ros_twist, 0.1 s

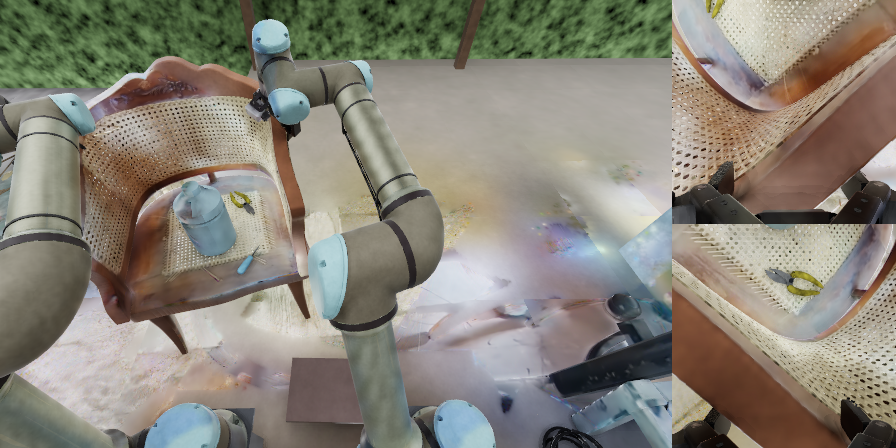R 734 141 428, 39 14 -91, 52 78 35, 88. L 582 670 430, 41 8 -91, -86 37 -35, 88. Camera -64 -24 930, 65 -1 -76, -1 -100 0

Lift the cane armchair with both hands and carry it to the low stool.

right_twist: {linear: {x: -0.033, y: -0.150, z: -0.003}, angular: {x: 0.02, y: 0.01, z: -0.09}}
right_gripper: {position: 0.062}
left_twist: {linear: {x: 0.028, y: -0.131, z: -0.002}, angular: {x: 0.00, y: -0.02, z: -0.13}}
left_gripper: {position: 0.062}
